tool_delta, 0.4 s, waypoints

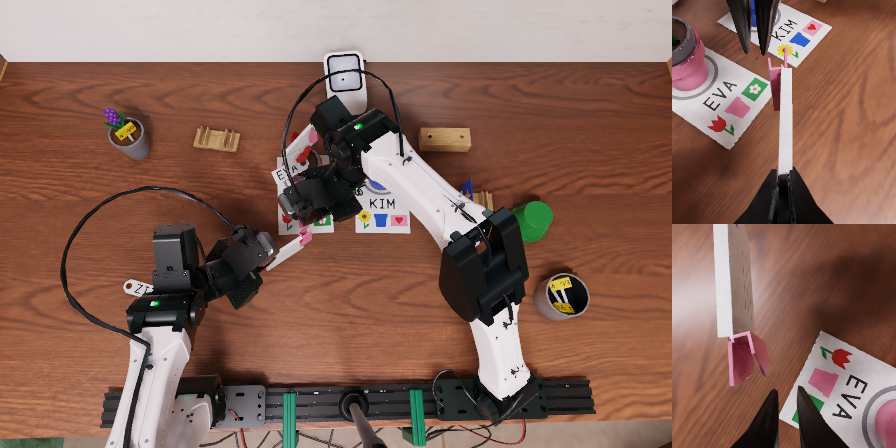R -21 792 288, -45 85 -27, -53 -1 85, 10. L -99 784 206, 62 64 45, 58 1 -82, 6. Camera 926, 3 94 33, 100 -3 0

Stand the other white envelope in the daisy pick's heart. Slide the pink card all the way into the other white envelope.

R481509516501492497499 L498497501502498498494
